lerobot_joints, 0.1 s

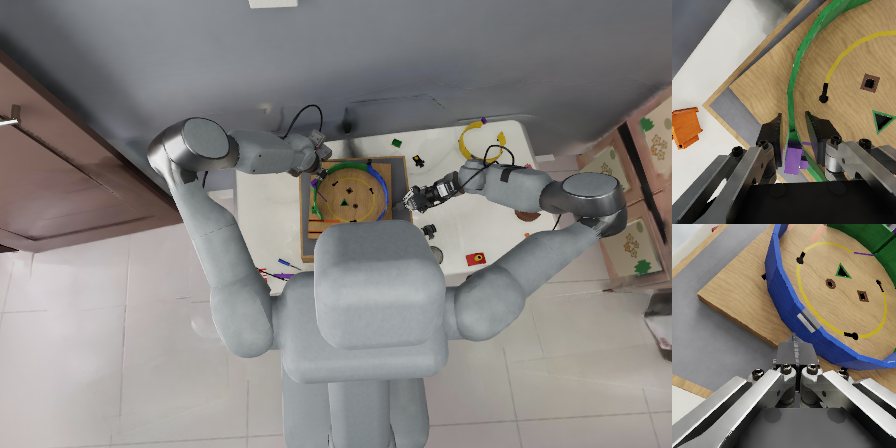R joints 34 32 -112 91 27 33 -27, 384 -164 129, -1 70 -71, 86 36 35, 0. L joints -51 -72 119 -95 -129 22 -8, 509 78 150, 19 -17 -97, -65 -76 1, 22. Camera -43 50 1316, 31 -1 -95, -5 -100 0
{"right_j1.pos": 34.2, "right_j2.pos": 32.2, "right_j3.pos": -112.1, "right_j4.pos": 90.9, "right_j5.pos": 26.8, "right_j6.pos": 33.1, "right_j7.pos": -27.2, "right_grip.pos": 0, "left_j1.pos": -50.6, "left_j2.pos": -72.0, "left_j3.pos": 118.5, "left_j4.pos": -95.1, "left_j5.pos": -129.3, "left_j6.pos": 22.3, "left_j7.pos": -8.2, "left_grip.pos": 22}

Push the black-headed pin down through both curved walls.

{"right_j1.pos": 33.3, "right_j2.pos": 32.6, "right_j3.pos": -111.9, "right_j4.pos": 90.9, "right_j5.pos": 26.1, "right_j6.pos": 33.0, "right_j7.pos": -25.9, "right_grip.pos": 0, "left_j1.pos": -50.6, "left_j2.pos": -72.0, "left_j3.pos": 118.5, "left_j4.pos": -95.1, "left_j5.pos": -129.3, "left_j6.pos": 22.3, "left_j7.pos": -8.2, "left_grip.pos": 23}
